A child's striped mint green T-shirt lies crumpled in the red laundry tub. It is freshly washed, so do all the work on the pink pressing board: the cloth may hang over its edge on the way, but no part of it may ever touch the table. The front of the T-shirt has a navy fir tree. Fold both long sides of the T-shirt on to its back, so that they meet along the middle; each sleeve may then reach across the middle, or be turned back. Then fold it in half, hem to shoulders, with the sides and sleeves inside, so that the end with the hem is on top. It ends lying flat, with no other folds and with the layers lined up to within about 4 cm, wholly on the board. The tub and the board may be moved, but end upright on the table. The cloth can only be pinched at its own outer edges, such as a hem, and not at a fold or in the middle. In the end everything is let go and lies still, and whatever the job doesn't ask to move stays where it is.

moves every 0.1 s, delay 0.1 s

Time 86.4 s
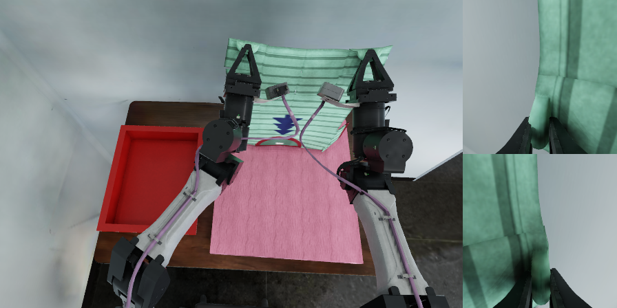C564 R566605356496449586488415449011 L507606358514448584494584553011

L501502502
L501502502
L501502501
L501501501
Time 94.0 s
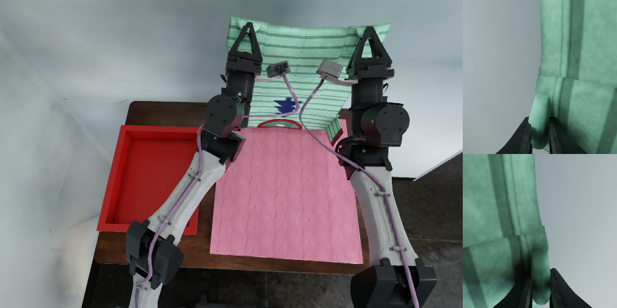C564 R566602369496448585488416448011 L508602371515446583495583555011

R502507520 L503508522498504503500
R501507517 L503509519498503503500
R501506512 L502509514498502503500
R501506510 L502508512498502503500
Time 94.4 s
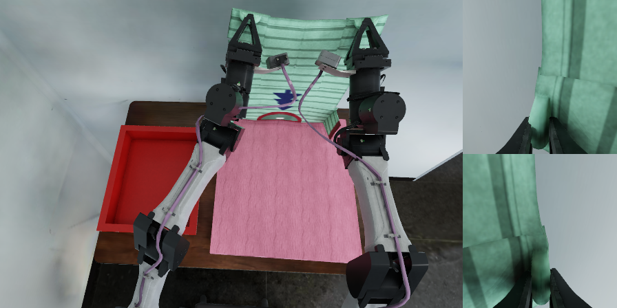C564 R566602374496448585488415448011 L508603376517446583495583555011

R501506511 L502507512498502502500
R501506512 L501506513499502502500
R501507513 L501508515499502502500
R501509513 L501510515498502503500
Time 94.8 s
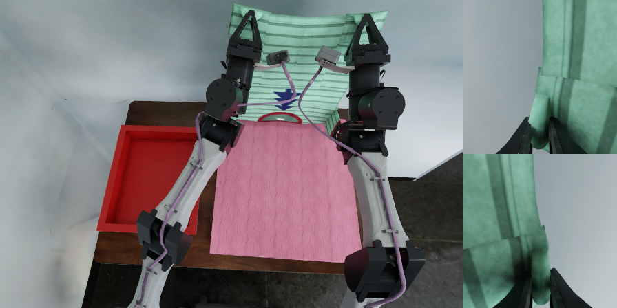C564 R566601376496448585488416448011 L509602378519446582496583556011

R502508510 L501511513498501502500
R502508507 L501511509497501502500
R501506505 L501509506498501502500
R502505504 L500507505
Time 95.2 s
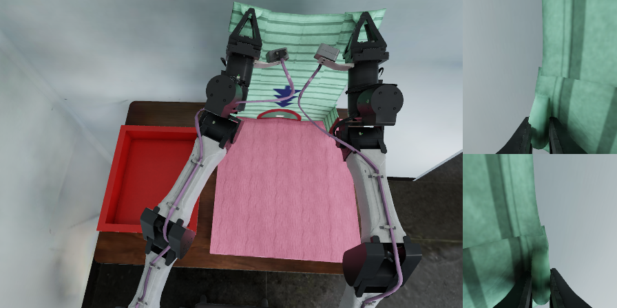C564 R566602378496448586488415448011 L509603380520446582495583555011

R502505504 L500506505
R502506504 L500506505
R501506504 L499506504
R501505503 L500505504
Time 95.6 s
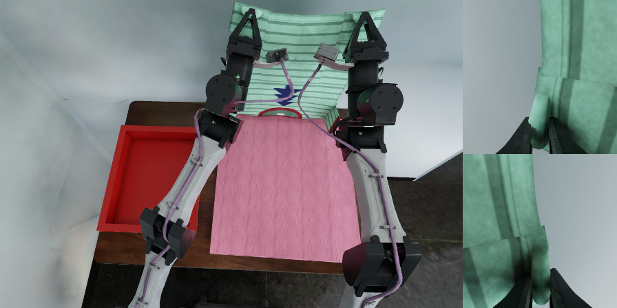C564 R566603379496449586488415449011 L509604380521447582495583555011

R501503501 L500504502
R501500500 L501504502
L501503501
L501503501
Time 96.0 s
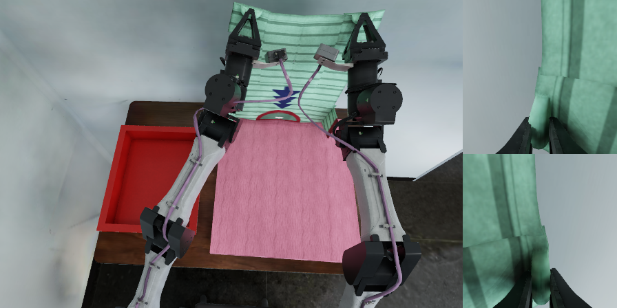C564 R567604379496450586488414450011 L509604381521447582495583555011

L501503501
L501503501
L500502501
hold
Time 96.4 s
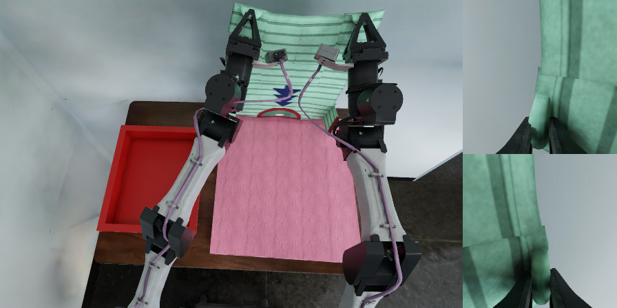C564 R567604379496450586488414450011 L509605381521448583494584554011

hold
hold
hold
hold
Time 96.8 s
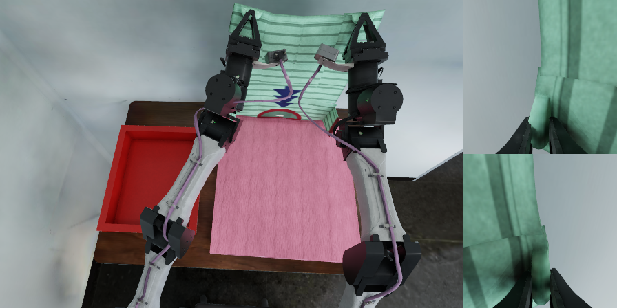C564 R567604379496450586488414450011 L509605381521448583494584554011

hold
hold
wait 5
R500503493 L500503494499498499500
R500506487 L499506487499496498500
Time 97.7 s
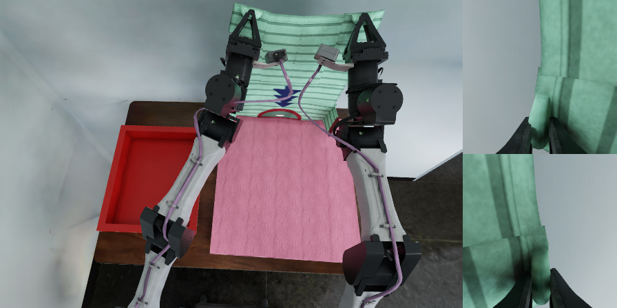C564 R567604379496450586488414450011 L509606381521448583494584555011

R500509481 L499505480498495497500
R499498471 L493483466503494495500
R499482462506501500500 L490460454508495493500
R499473457508501500500 L487451450511496493500
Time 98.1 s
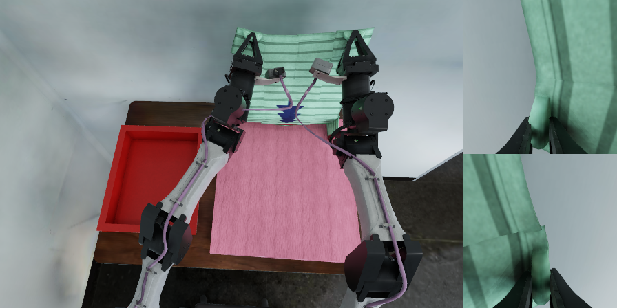C564 R567616378496458590489410457011 L511622382519459589490589544011

R499473457508501500500 L486453452510496494500
R499479460507501500500 L487462457508496496500
R499484471506501500500 L490469468507497497500
R499487474505501500500 L492474471506498498500
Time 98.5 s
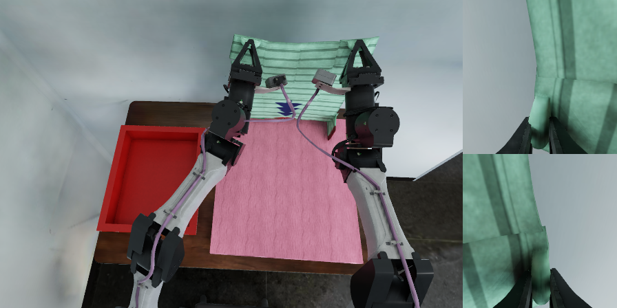C564 R566613369496455589489411455011 L509618373516455588492588547011

R499489476504501500500 L493475472505498498500
R499490475503502500500 L493476471504498498500
R500485477505502500500 L494470473505498498500
R500483477506502500500 L493467473506498497500
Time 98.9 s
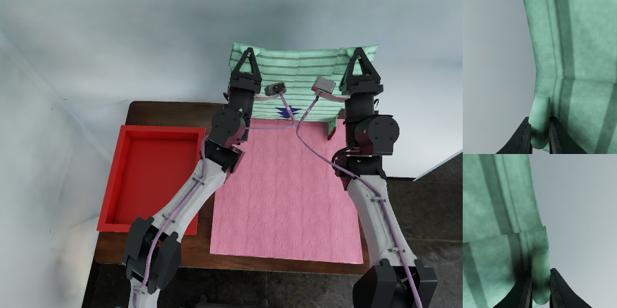C564 R566616367496457590489411456011 L509621370516456589492589545011

R500485478505502500500 L492468474506498498500
R500488477504502500500 L492473474505498498500
R500487477504502500500 L493474474505498498500
R500486477504502500500 L494473474505499498500
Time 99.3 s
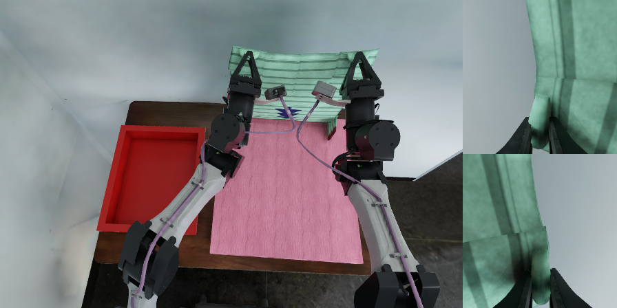C564 R566616364496457590489411457011 L508621367515456589492589545011

R500484480505502500500 L494471477505499498500
R500485483505502500500 L493470480505499498500
R500485485505502500500 L493470482506499498500
R500487486504502500500 L494471483505499498500
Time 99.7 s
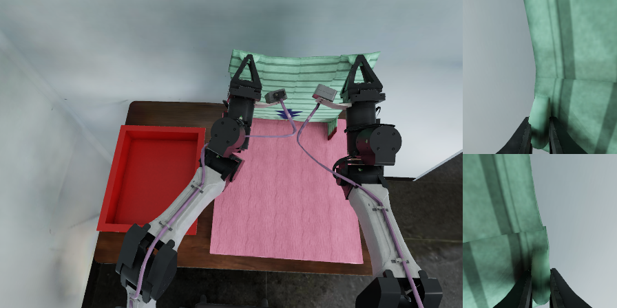C564 R566616363496456590489411456011 L509621366515456588492589546011

R500487486504502500500 L494472483505499499500
R500487486504502500500 L494473483505499499500
R500486488504502500500 L494475485504499499500
R500489491503502500500 L496482489503499499500
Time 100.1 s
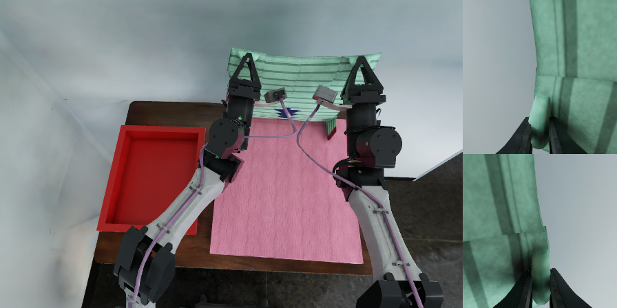C564 R566614360497454589488412454011 L507615363514453587493587549011

R500495496 L499493496
R501502501 L501502502
R501505503 L502506504
R500506504 L502506504
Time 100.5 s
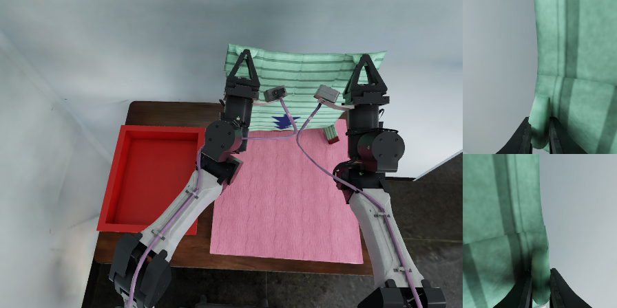C564 R566611358498452588488413452011 L506612361513451586493586550011

R500505504 L502506504
R500505503 L502506504
R500505503 L502506504
R500505503 L502505504
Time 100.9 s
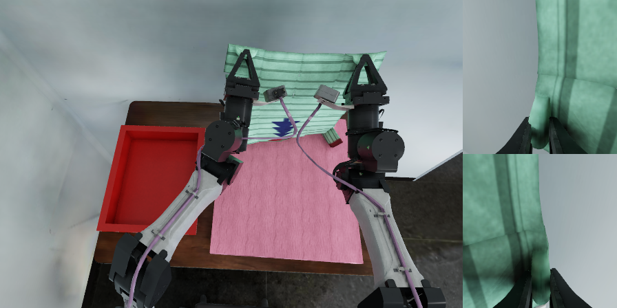C564 R566611358498452588488413452011 L506612361513451586493586550011

R500504503 L502505504
R500504503 L502505503
R500504503 L502505503
R500504503 L502504503
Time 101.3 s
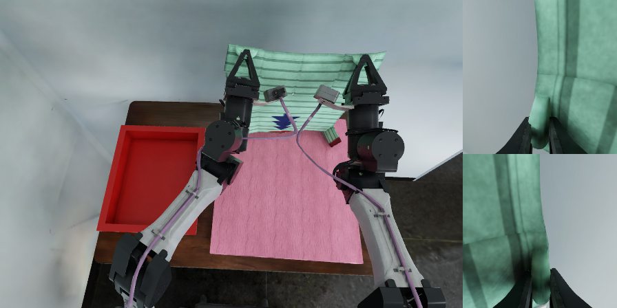C564 R566611359498452588488413452011 L506612361513451586493586550011

R500503502 L501503503
R500503502 L501501501
R500502502
R500502502 L500497499
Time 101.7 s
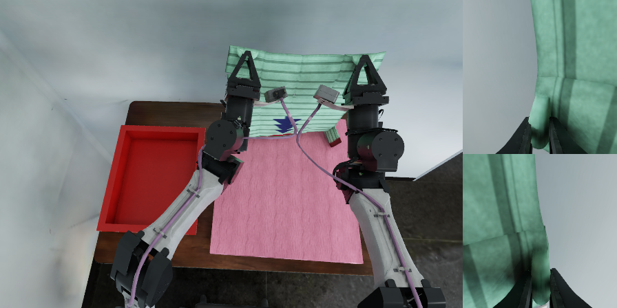C564 R566612359498453588488413453011 L507614362513452587492587549011

R499502502 L499496499
R499502501 L499497499
R500502501 L499498499
R500501501
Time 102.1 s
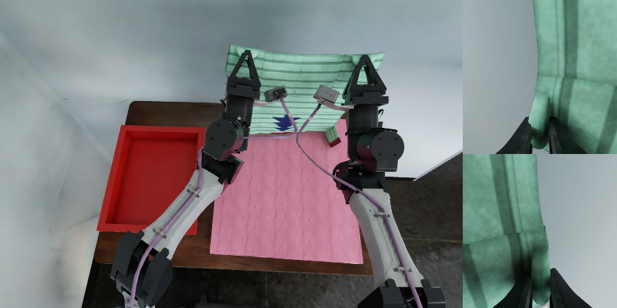C564 R566612359498453588488413453011 L507613362513452587492587549011

hold
hold
hold
hold
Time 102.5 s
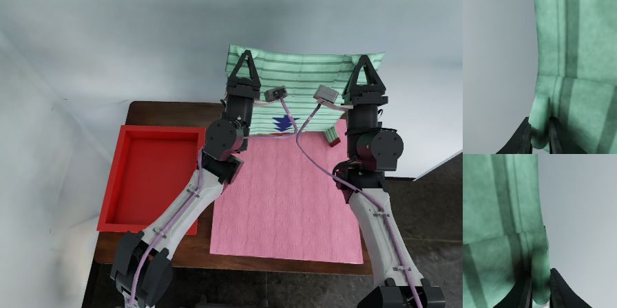C564 R566612359498453588488412453011 L507613362513452587492587549011

hold
hold
hold
hold
hold
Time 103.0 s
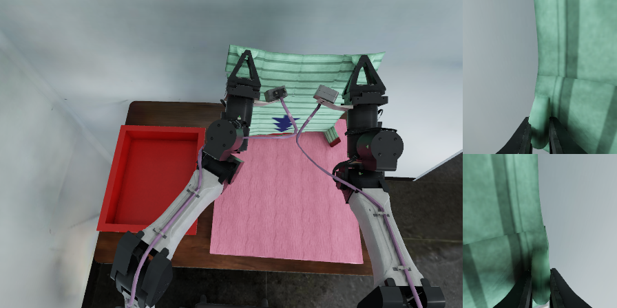C564 R566612359498453588488412453011 L507613362513452587492587549011

hold
hold
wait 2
R494502495 L494502498
R487504491499500500500 L488504497499500500500
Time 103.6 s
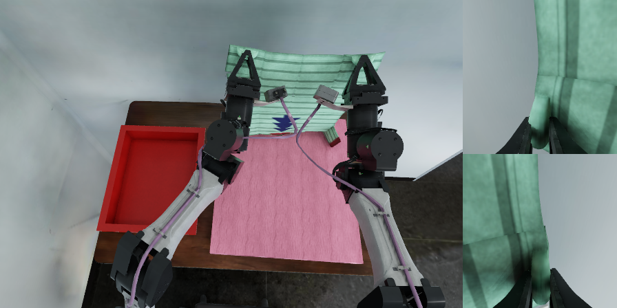C564 R566612359498453588488412453011 L507613362513452587492587549011

R482506487498500500500 L484507494498499500500
R481501481499501500500 L478503491498499499500
R490490479 L480492489
R496487477502504500500 L482489488501499497500
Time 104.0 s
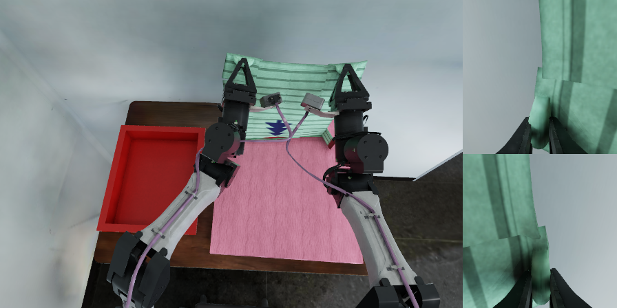C564 R559619359495459591489410458011 L504620362513457589490589544011

R498489479501504500500 L485492488500500498500
R498494481500504500500 L487498489499500499500
R498494485500503499500 L488498491
R499494486500503499500 L489497492499499499500
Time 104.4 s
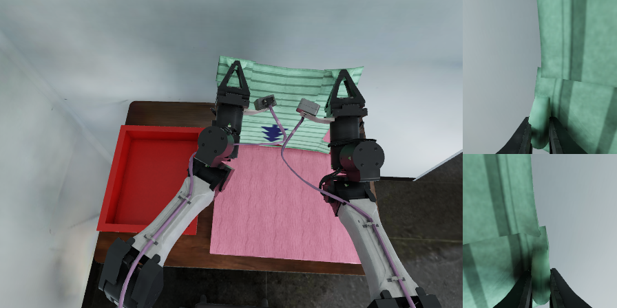C564 R557620355497460591488409460011 L501620360512458590490590543011

R500495486500504500500 L490498492
R499495485500503500500 L490498492498499499500
R498495484500503500500 L490499492
R499494484500503500500 L489499492498499499500
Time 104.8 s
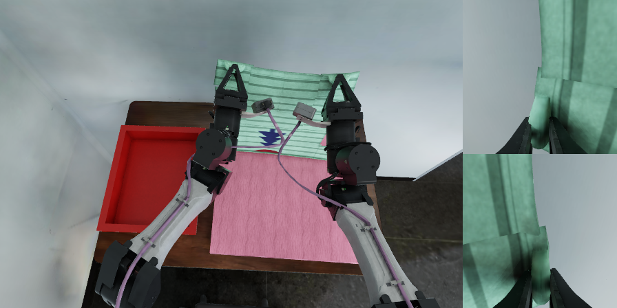C564 R556622354498462592488408462011 L500621359513459590490590542011

R500493486 L490499493
R501491488 L491498494
R503490490 L492496496
R503490490 L492496496
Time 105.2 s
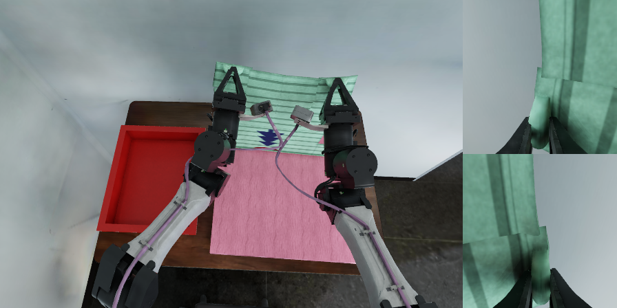C564 R556623353499463593487408463011 L500622358513460591490591541011

R503490490 L492496496
R502490491 L492496496
R501492494 L493496497
R500497498 L495497498
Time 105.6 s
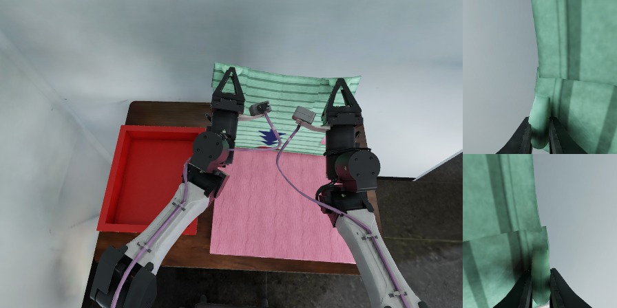C564 R556620350500461592487409462011 L498621357512460591491591541011

L498500499
R500502501 L500502501
R500502501 L501503501
R500502501
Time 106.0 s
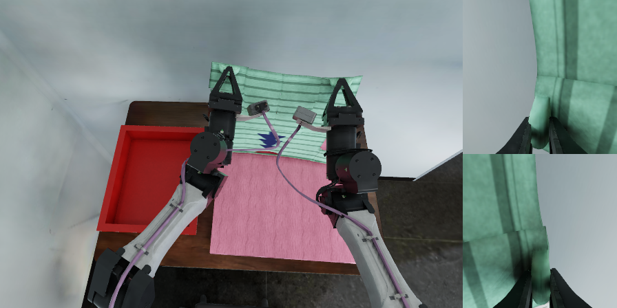C564 R556619350500461592486409461011 L498621357511460591491591541011

R500502501
R500502501
hold
hold
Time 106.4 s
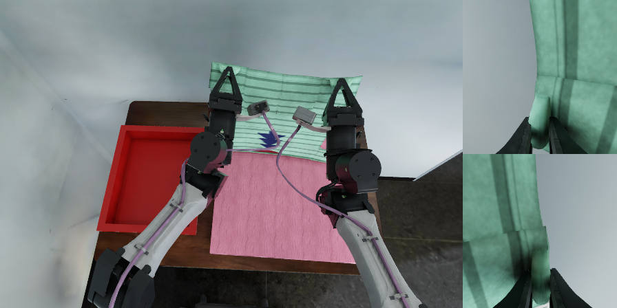C564 R556620350500461592486409462011 L497621357511460591491591541011

hold
hold
hold
hold
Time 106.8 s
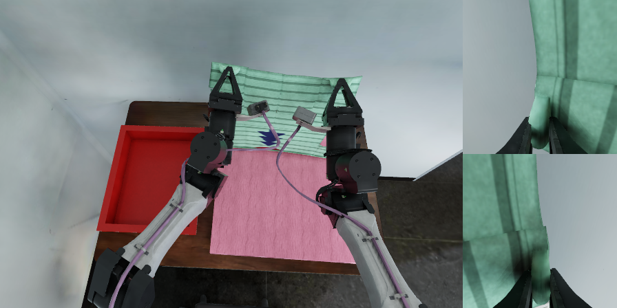C564 R556620350500461592486409462011 L497621357511460591491591541011

hold
hold
hold
hold
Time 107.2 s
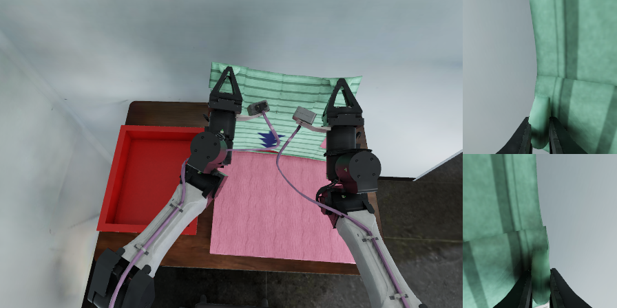C564 R556620350500461592486409462011 L497621357511460591491591541011

hold
hold
hold
hold
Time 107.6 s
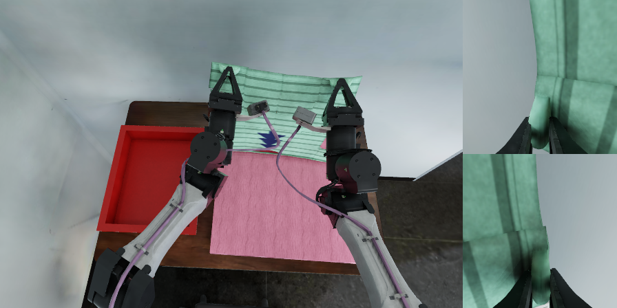C564 R556620350500461592486409462011 L497621357511460591491591541011

hold
hold
hold
hold
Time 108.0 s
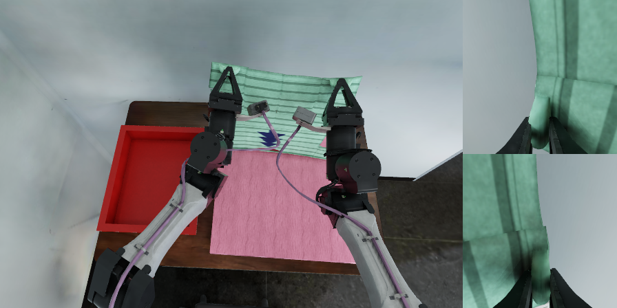C564 R556620350500461592486409462011 L497621357511460591491591541011

hold
hold
hold
hold
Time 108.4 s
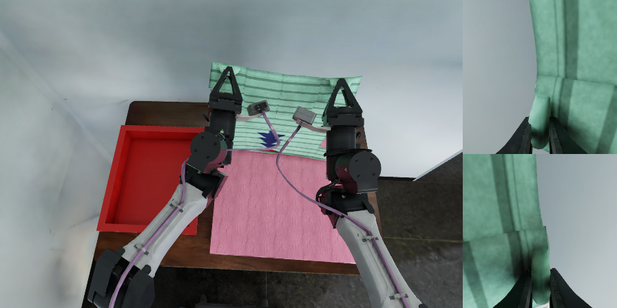C564 R556620350500461592486409462011 L497621357511460591491591541011

hold
hold
hold
hold
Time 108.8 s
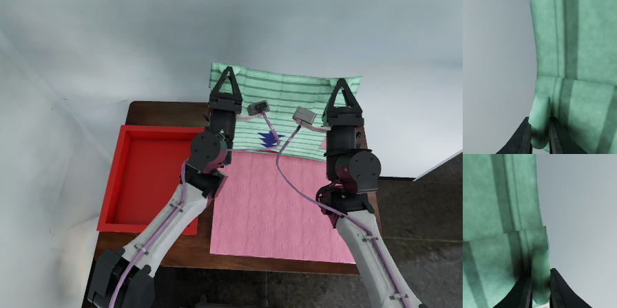C564 R556620350500461592486409462011 L497621357511460591491591541011

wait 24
R503500505 L504500505
R508500511 L508500509
R511499515 L511499513
R515494516 L511494513
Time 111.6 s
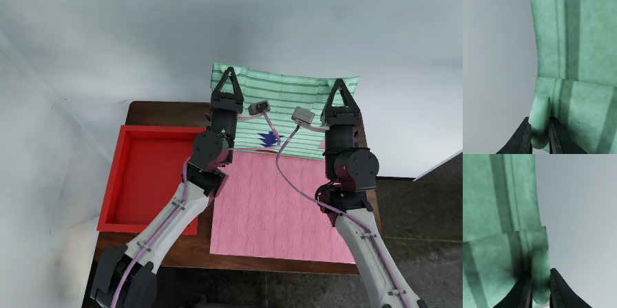C564 R556622352499463593486408463011 L499623359512461592490591540011

R517487512 L512489508
R516485509 L514489504
R511486504 L510490501
R510488504 L510493500
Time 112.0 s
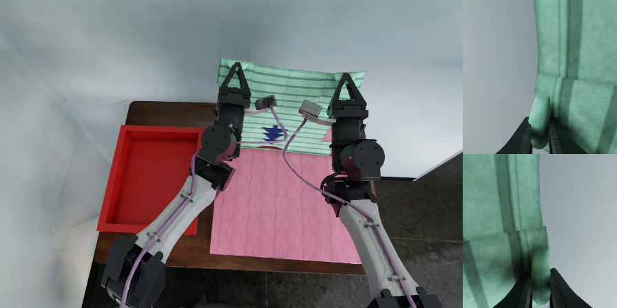C564 R562623357500463593486408463011 L503623362512460591491591541011

R510489503 L508494500
R511489504 L509494501
R510490503 L507494500
R509490503 L507494501
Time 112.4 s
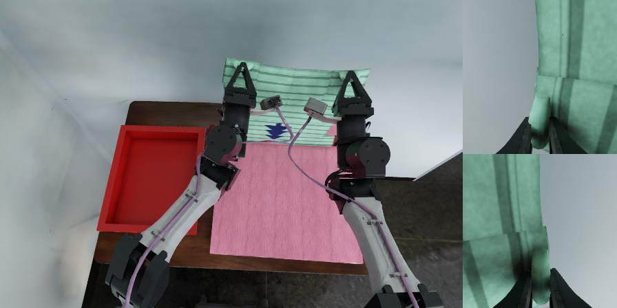C564 R564623358500463593487408463011 L506623362511460591491591541011

R509490503 L506494501
R510489503 L508494501
R511490503 L509494500
R508490502 L507494500
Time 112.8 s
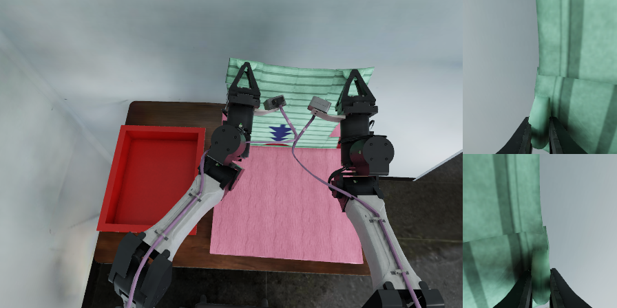C564 R566623359500462593487408463011 L508623362511460591491591541011

R505490501 L503494500
R503490501 L501493500
R503490500 L500493500
R503491500 L500493500
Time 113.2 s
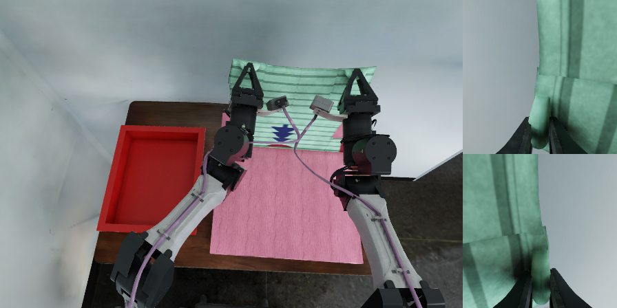C564 R567623359499462593487408463011 L509623361511460591491591541011

R503491500 L501493500
R503492500 L500494500
R503496501 L501497500
R502500501
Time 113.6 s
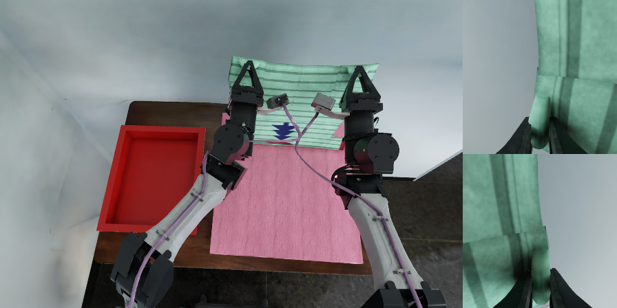C564 R567620359500461592487409461011 L508621361511460591491591541011

R501502501
R500502501
hold
hold
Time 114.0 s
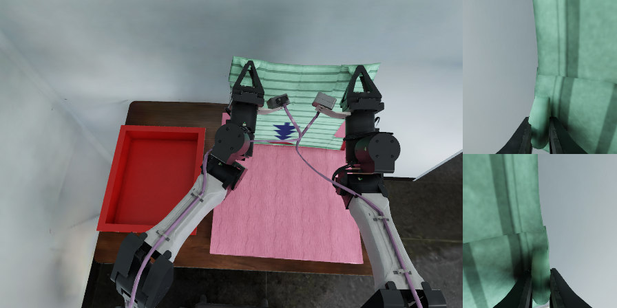C564 R568620359500462592487408462011 L509621362511461591490591540011

hold
hold
hold
hold
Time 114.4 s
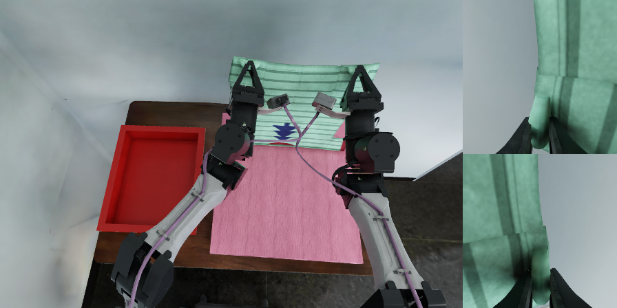C564 R568621359500462592487408462011 L509621362511461591490591540011

hold
hold
hold
hold
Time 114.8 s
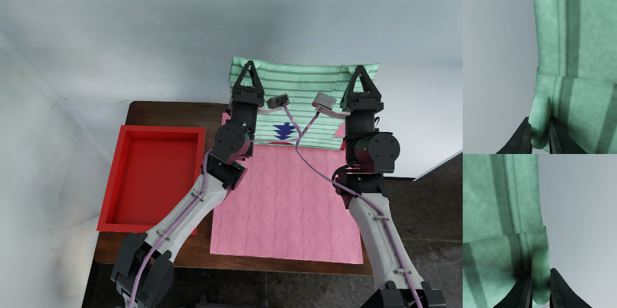C564 R568621359500462592487408462011 L509621362511461591490591540011

hold
hold
hold
hold
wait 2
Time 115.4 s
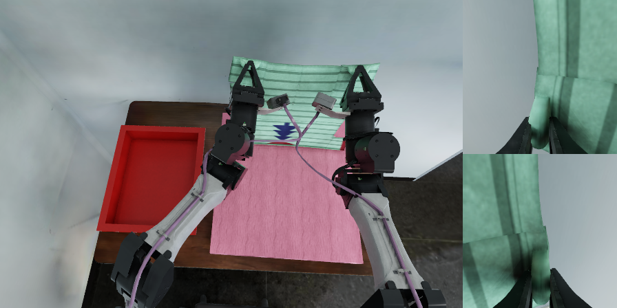C564 R568621359500462592487408462011 L509621362511461591490591540011

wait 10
R500502495499500500500 L499502495499500500500
R500504490498501500500 L499504491498499500500
R499506485497501500500 L499506486
R499507481497501500500 L498508482497499500500
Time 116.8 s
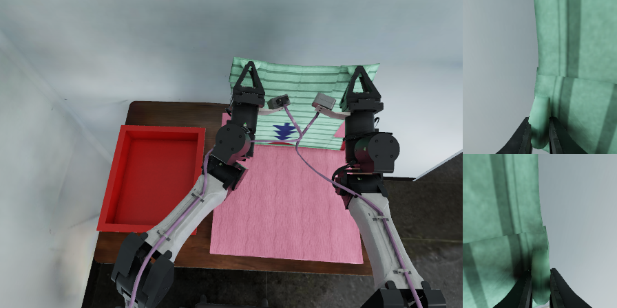C564 R568623359500463593487408464011 L510624361511462592490592539011

R499503477498501500500 L495503478
R499501476498501500500 L491494475499499498500
R499503477497502500500 L489489474
R500505478497502500500 L490490475500498498500
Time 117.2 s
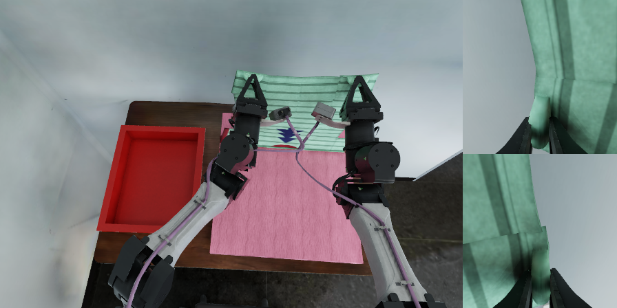C564 R568624354500465594487407465011 L510628357511466593488593535011

R500507479496502500500 L491494476
R501510480496503500500 L492498477498499499500
R500510480496503500500 L492500477
R500510480496503500500 L491499477498498499500
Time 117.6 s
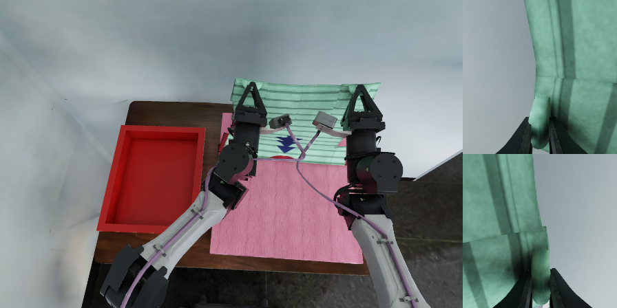C564 R568626349501467594487406467011 L510629352511468594488594533011

R499510480495502500500 L491500477
R499511480495502500500 L491501478498498499500
R499516479494503500500 L491506477496498499500
R498522478492503500500 L491510477495498499500
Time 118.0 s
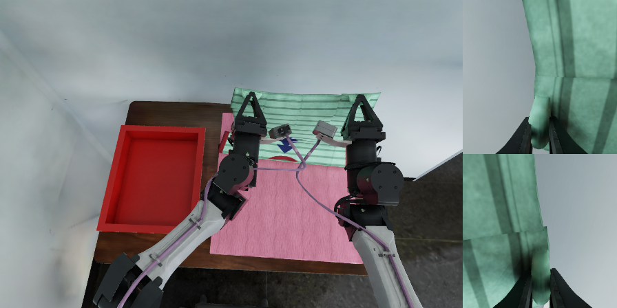C564 R568628344502469595487406470011 L510632347509470595488594531011

R498526479491503500500 L491513477494498499500
R499524481492503500500 L492514480494498499500
R500521484493503500500 L492514483494498498500
R500516489494503500500 L492509487496499498500
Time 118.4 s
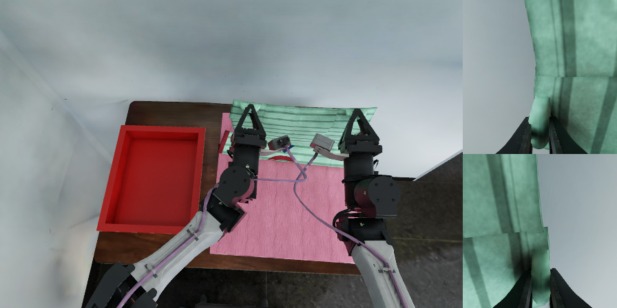C564 R567633339503475597488404476011 L509636341508475596487596526011

R500515490495503500500 L492508488496499499500
R500514490495502499500 L492506489496499499500
R500515489495502499500 L492507488496499499500
R500513489495502499500 L493507488496500499500
